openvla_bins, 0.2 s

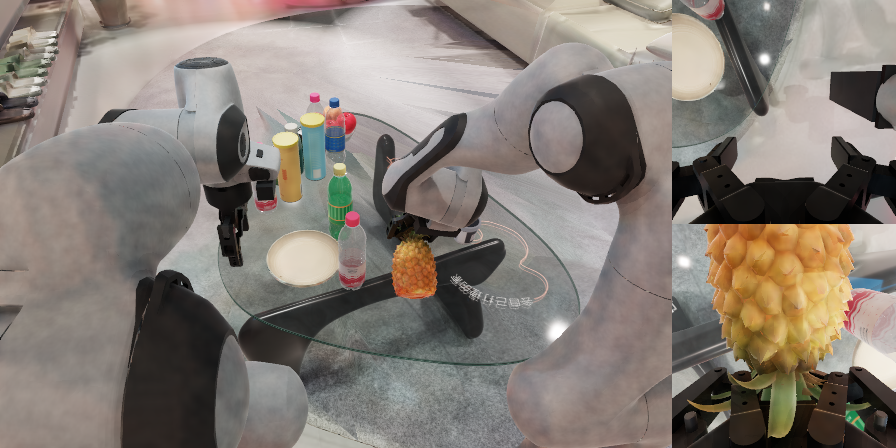R 167 39 1088, -24 59 77, -97 -9 -23, 0. L -171 36 825, 2 76 65, 3 65 -76, 85. Camera 879, -2 -74 -68

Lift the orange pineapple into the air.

127 122 124 138 109 107 0 128 128 128 128 128 128 255
